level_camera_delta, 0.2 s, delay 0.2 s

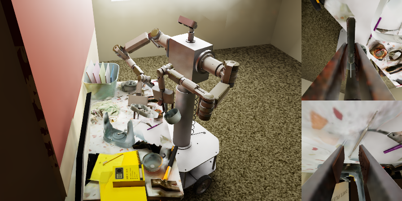R -109 1245 1590, -10 83 -55, 96 -6 -26, 24. L 98 1071 1461, 14 99 9, -80 6 60, 10. Camera 1289, 0 56 83, 100 0 0

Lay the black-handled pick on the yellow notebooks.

R522511495500500500499 L458523395501473503490
